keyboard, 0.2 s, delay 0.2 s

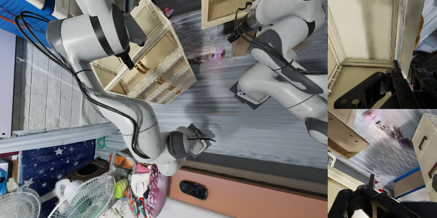R 113 689 431, -31 89 34, -72 1 -69, 88. L -378 463 240, -36 92 -18, 56 6 -83, 15. Camera 1372, -39 92 5, 92 39 0

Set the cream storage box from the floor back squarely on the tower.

L> d1 f3 s1 x15
